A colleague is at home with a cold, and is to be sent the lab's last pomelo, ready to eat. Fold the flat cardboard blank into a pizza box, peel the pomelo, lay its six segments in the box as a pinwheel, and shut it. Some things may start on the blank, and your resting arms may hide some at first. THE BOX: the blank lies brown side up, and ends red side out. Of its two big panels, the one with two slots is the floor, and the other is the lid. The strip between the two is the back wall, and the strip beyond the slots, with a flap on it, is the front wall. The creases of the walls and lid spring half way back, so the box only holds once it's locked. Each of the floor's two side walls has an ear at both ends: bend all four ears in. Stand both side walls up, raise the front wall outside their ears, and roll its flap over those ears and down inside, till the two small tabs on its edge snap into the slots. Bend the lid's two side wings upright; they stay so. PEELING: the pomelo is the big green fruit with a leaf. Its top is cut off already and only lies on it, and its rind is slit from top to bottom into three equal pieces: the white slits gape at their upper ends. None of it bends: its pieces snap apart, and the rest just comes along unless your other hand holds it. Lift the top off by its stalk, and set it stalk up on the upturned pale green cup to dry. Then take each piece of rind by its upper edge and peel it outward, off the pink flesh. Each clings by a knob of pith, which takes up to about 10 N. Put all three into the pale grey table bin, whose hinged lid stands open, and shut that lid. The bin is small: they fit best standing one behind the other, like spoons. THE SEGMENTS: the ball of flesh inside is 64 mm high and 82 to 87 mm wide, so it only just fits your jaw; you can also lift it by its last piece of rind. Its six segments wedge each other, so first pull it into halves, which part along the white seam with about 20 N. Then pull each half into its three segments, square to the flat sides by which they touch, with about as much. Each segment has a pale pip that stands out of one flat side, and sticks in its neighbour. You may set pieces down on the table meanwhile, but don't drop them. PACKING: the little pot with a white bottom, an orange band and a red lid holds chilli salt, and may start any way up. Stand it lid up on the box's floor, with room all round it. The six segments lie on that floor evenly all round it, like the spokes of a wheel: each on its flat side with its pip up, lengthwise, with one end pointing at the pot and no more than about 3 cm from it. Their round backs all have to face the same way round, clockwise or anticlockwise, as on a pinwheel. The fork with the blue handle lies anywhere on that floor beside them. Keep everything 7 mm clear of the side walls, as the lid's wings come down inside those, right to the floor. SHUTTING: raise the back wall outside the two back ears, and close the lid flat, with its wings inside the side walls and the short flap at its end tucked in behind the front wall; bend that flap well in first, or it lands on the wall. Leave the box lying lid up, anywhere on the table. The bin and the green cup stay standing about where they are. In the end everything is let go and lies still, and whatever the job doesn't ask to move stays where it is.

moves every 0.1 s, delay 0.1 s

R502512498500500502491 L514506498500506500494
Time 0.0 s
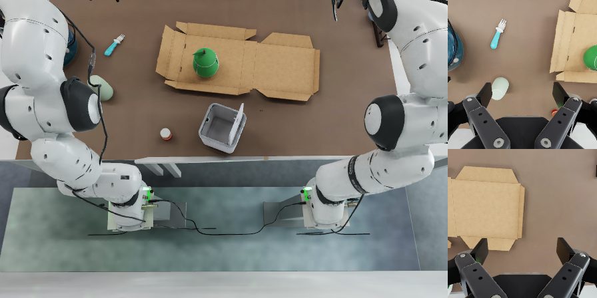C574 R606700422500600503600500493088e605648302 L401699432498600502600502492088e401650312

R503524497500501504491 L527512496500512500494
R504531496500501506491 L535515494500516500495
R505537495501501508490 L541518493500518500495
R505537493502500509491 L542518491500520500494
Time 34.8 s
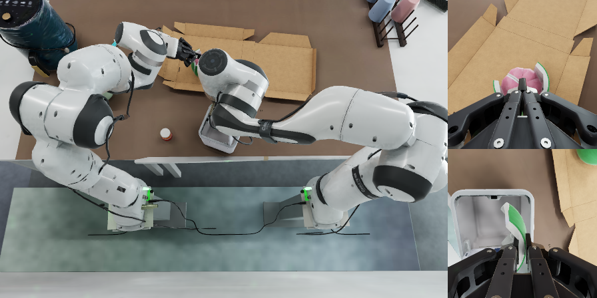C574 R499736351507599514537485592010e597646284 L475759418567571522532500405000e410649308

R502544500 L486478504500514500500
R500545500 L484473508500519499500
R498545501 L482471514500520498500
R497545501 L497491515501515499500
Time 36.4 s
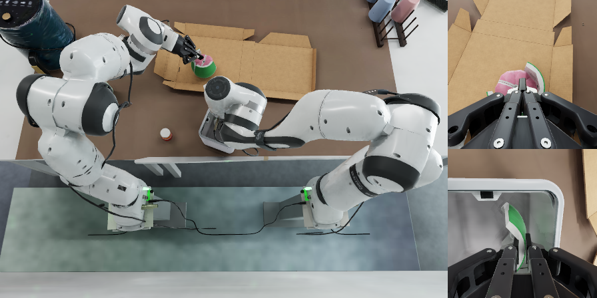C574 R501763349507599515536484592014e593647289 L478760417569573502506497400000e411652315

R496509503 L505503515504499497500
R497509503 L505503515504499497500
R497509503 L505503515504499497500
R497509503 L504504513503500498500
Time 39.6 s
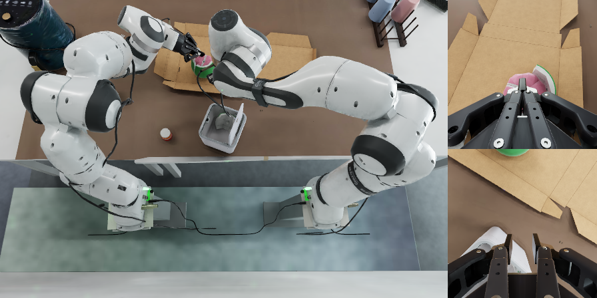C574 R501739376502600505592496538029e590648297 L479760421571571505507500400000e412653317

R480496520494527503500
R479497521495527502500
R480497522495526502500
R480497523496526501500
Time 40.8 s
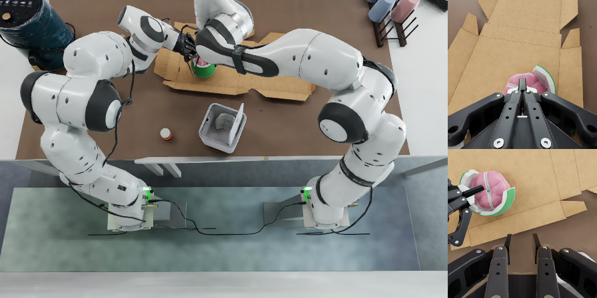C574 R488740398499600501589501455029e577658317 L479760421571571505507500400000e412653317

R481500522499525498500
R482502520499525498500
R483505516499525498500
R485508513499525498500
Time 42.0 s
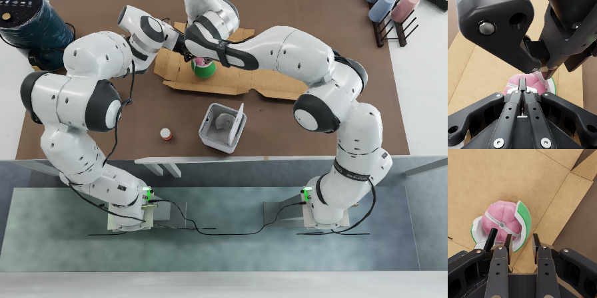C574 R482753410501600500533500406029e567669327 L479760421571571505507500400000e412653317

R495505495499508501500
R495506494499508501500
R495507494499508501500
R495507494499508501500
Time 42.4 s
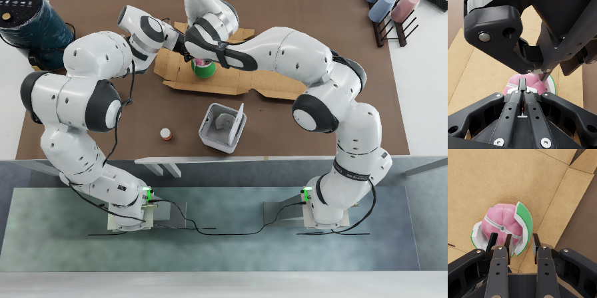C574 R482755410502600500525500403029e567669327 L479760421571571505507500400000e412653317

R495504494499505502500
R494500494499502502500
R494498493
R494496493
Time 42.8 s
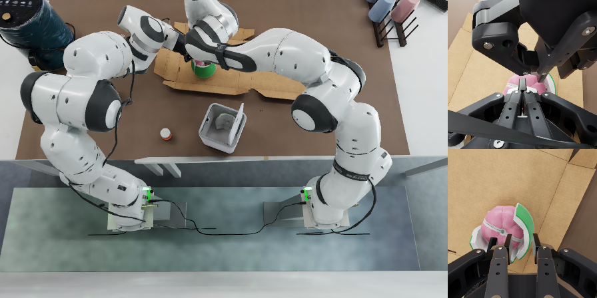C574 R482757410502600501521500402029e566670327 L479760421571571505507500400000e412653317

R494496493
R495496493
R495496493
R495496493
R494502493 L500507499
R494508492 L500513499
R495513493 L500520499
R496517494 L500525500
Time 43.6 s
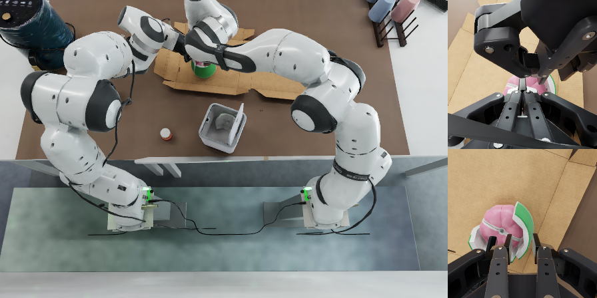C574 R481758410501600501520500402029e566670327 L479761420571570504506500400000e412654318

R497518495 L499525501
R497518495 L499522502
R497518495 L499519502
R497517495 L499516503
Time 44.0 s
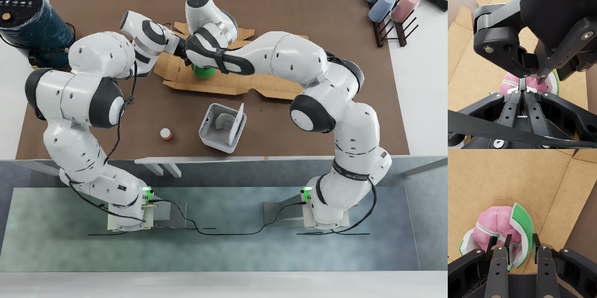C574 R481765409501600501520500402029e565671328 L479767420571570503506499400000e413655320

R496511495 L499516503
R496505496 L499517503
R496500496 L498517503
R496498496 L498516503
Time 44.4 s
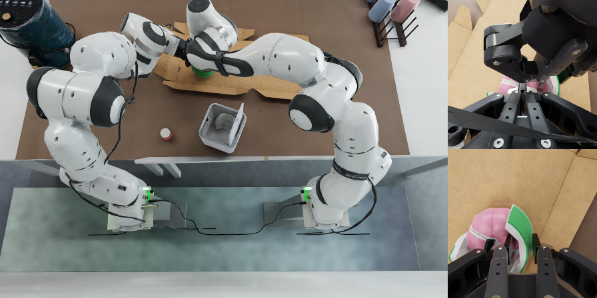C574 R481768409501600500521500402029e565671328 L479768420572569504506499400000e413655321

R496498496499500501471 L497516503
R496498496499500501471 L497516503
R496498496499500501471 L497516503
R497498498500500501486 L498516501
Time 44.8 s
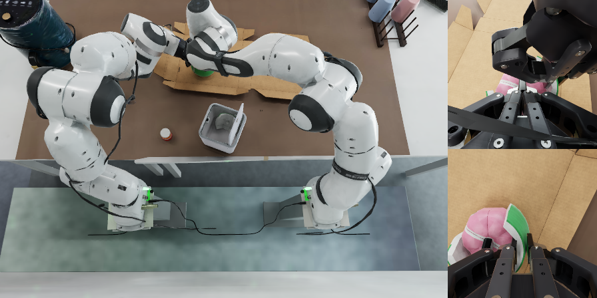C574 R481768409501600500521500402014e565671328 L479768420572569504506500400000e413655321

R497497499500500501487 L498516500
R497497499500500501487 L498516500
R497497499500500501487 L497516500
R497497499 L497516500
R497497499 L497516500
R497497499 L497516500
R497497499 L497516500
R497497499 L497516500
R497497500 L497516500
R498497495503500502490 L498516500
R499497491506500502490 L497516500
R500497486509500503490 L497516500
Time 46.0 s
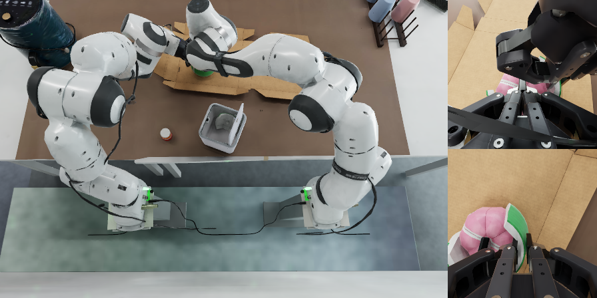C574 R481768408501600500520500402013e565671328 L479768420572569505506500400000e413655321

R501497483512500503490 L497516500
R502496480513500503490 L497516499
R503496478512499503490 L497516499
R503494475510499502490 L496517499499500503500
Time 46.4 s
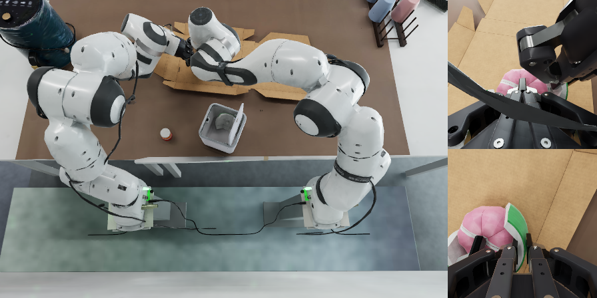C574 R481769406498599511519511402012e568666322 L480767421572569505507500400000e413655321

R504491474508498502490 L496517498499500503500
R506487476507499501490 L498517497499500503500
R508484477506499501490 L498516497
R510470484501498499490 L497516498
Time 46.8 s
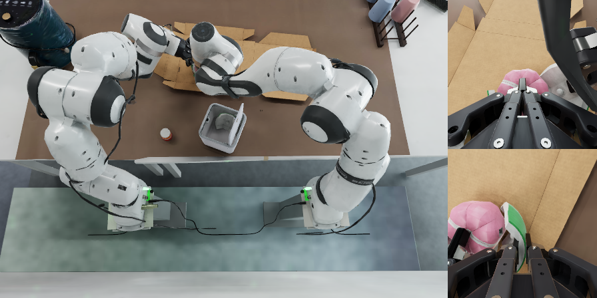C574 R480769399496598517519518403011e570661317 L480768421572569505507500400000e414656322

R510458489496497498490 L497516498
R510447494492497497490 L497516498
R507455496491496497490 L497516498
R503457497491488498490 L497516498
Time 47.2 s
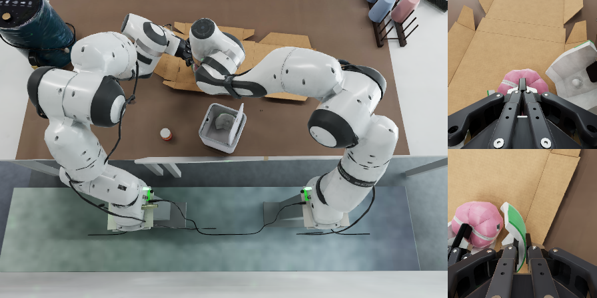C574 R483758397498599514519514403011e573659315 L480768421572569505507500400000e414656322

R501461498491481498490 L497516498
R500464496491475498490 L495506498
R499465496492472498490 L493497498
R499468494492471498490 L491487498
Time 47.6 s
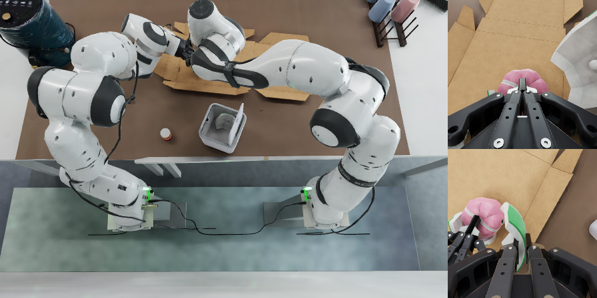C574 R484748397500600508538507408010e574658315 L480768421572569505507500400000e413655321

R499470492493471499490 L489478498
R500474489493471499490 L481467493
R501477486494471500490 L474458487
R501482487495478500490 L476464485
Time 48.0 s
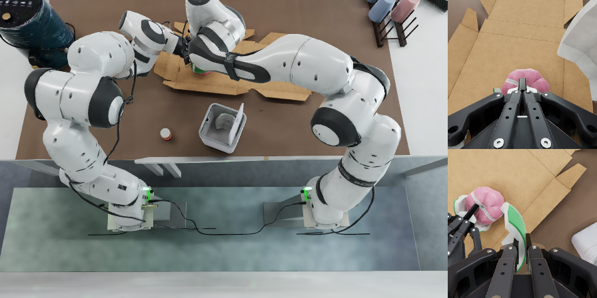C574 R484742396501600504561503421011e574658315 L477762422571570506507502400000e412654319

R503484486495480500490 L470468477497500502500
R506484484496481500490 L466472471497500502500
R508482482496480501490 L461473468497500502500
R507483484496484501490 L468478472497499502500
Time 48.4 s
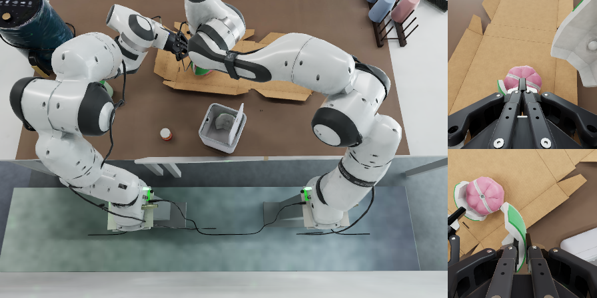C574 R485740395501600503572501431010e574658315 L470755419572569506506502400000e408651312

R510484481496483501490 L467476470497499502500
R511486479496482501490 L466475469497499502500
R513487477496480501490 L462473467497500502500
R512489478497484501490 L468477472497499502500
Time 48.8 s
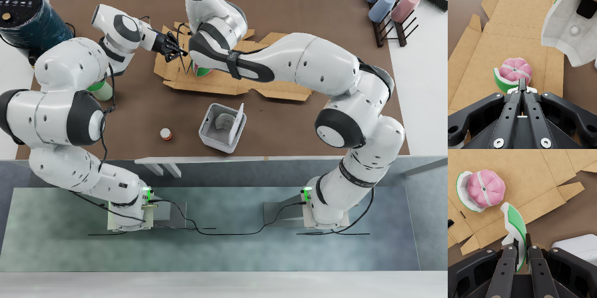C574 R486737393501600503583501444010e576657313 L460748413572569506506502400000e404648304

R513489477497484501490 L467476471497499502500
R514488476497483501490 L466476469497499502500
R514488476497481501490 L462474467497499502500
R513489479497484501490 L469478472497499502500
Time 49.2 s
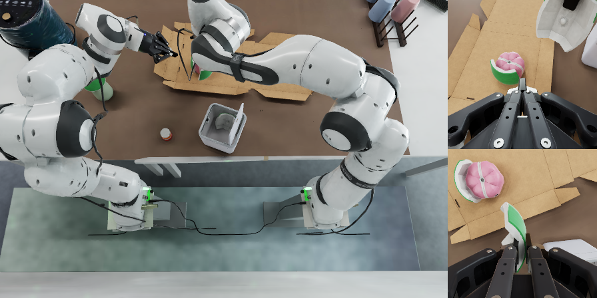C574 R488735389501600502590500456011e578655311 L451742408572570505506502400000e401646295

R513489478497484501490 L468477471497499502500
R513489477497482501490 L467476469497499502500
R514488476497481501490 L463474468497499502500
R512489479497484501490 L469479472498498501500
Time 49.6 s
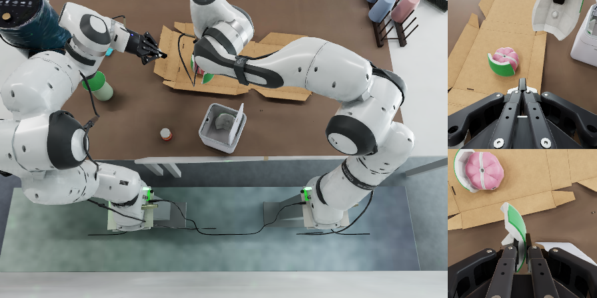C574 R490734386502600502594499467011e581653308 L444737403571570505505502400000e398646289

R514488476497481501490 L479485478498498501500
R516487473497477501490 L489493482497498502500
R517487469497473501490 L495498486497499502500
R518487466497471500490 L496500488497499502500
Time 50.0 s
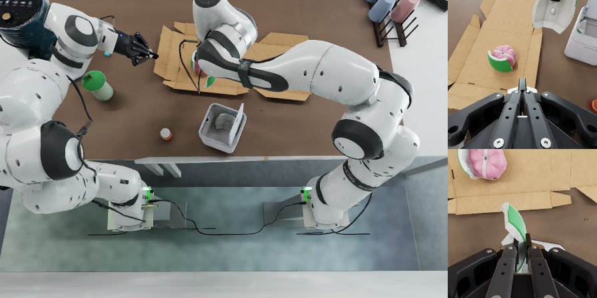C574 R492732383502600502599499484011e583651305 L438732400572569506506503400000e397646283

R516488464498470500490 L496500489497499502500
R515490463498470499490 L496499490497499502500
R513492463498470499490 L496498490497499502500
R511494464499470499490 L496498491497499502500
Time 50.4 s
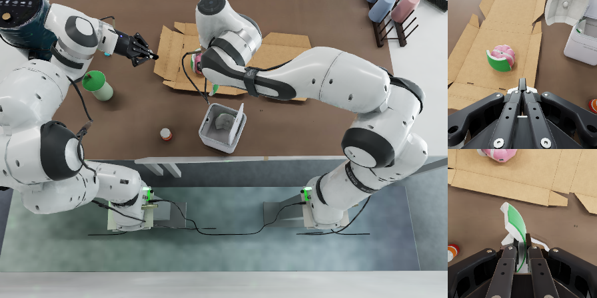C574 R494731376502600503599497512011e587649300 L438733399572569506506502400000e397646283

R509496464499470498490 L496498491497499502500
R507497464500470498490 L496498491497499502500
R505498464501470497490 L496498491497499502500
R504498465502469497490 L496498491497499502500
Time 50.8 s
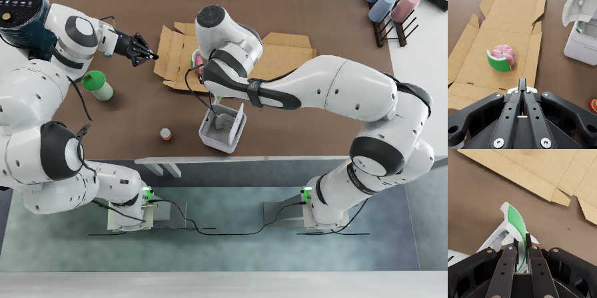C574 R495731366504600503591495541011e590648295 L438733399572570506506502400000e397646282

R504498467503469497490 L496497491
R504498470504469497490 L497497493
R505499471504469497490 L498498495
R505499472504469497490 L500499496
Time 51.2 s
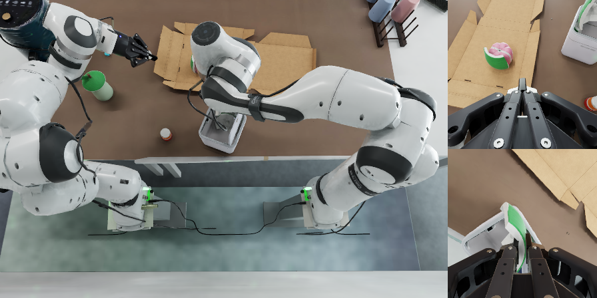C574 R494732358506600505578492562011e591647292 L437732398571571505507500400000e397646281

R507498480504477498490 L500500497
R507497481504479498490 L500500498
R507496483504480498490 L500500498
R506496483503480498490 L500500498
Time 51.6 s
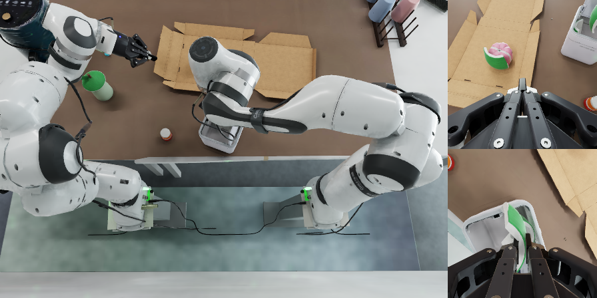C574 R493733351506599509561489579011e593647289 L437732398571570505507500400000e396646281

R506496486503484498490 L500500498
R507496488503486498490 L500500498
R507496489503486499490 L500500498
R506496489502486499490
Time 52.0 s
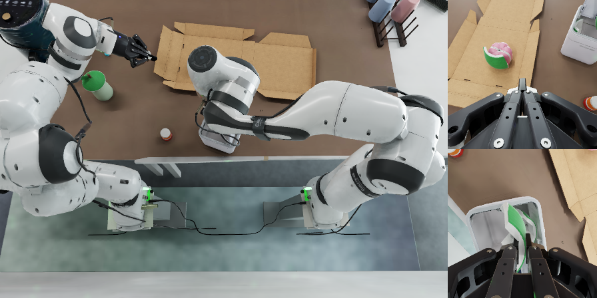C574 R493733348506599511551487585011e594646287 L437732397571571505507500400000e396646281

R506496488503485499490
R506496488503485498490
R506495490503487498490
R507495492502491499490
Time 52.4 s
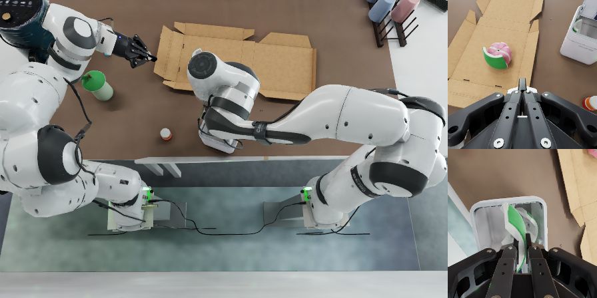C574 R492734345506599512542486590011e595646286 L437732397571571505507500400000e396646280

R507494495502493500490
R507494497502494500490
R507494498502495500490
R507495498502495500490
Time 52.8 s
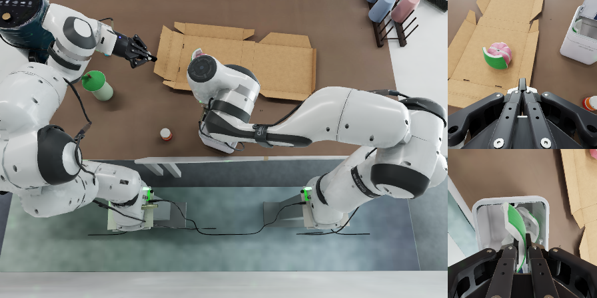C574 R492734345506599513540486590011e595646286 L437732397571571505507500400000e396646280

R507495498501495499490
R507495498501495499490
R507494498501495499490
R507494498501496499490
R510505497501496499490 L503499501493498498514
R513515495501496499490 L505499501486496495507
R514525495502496500490 L507498503480495493513
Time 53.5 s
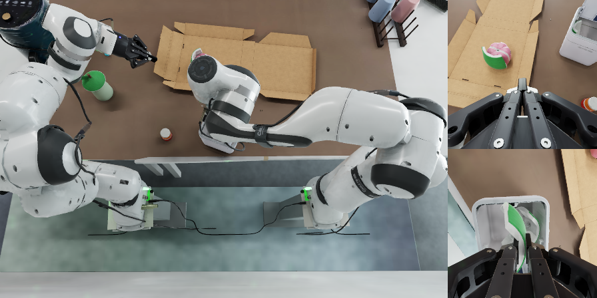C574 R493735344506599513540486591011e595646285 L438732396571570503508496400007e396646281

R515529495502496500490 L508497508478494491500
R514531496502496500490 L509498514477493490515
R512530497502497500490 L510498517476493489507
R510529498502497500490 L512498518476493489514
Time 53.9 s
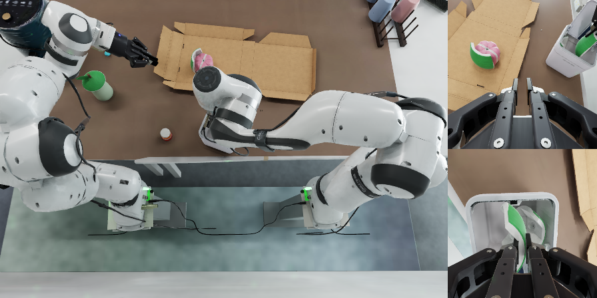C574 R495746343506599513539486591011e595646286 L439731393576564492515471405022e396646287

R508530499502497499490 L512498518476493488507
R506531499 L512497518476492488515
R504533500 L511497518476492488507
R502529500 L510496518476492488514
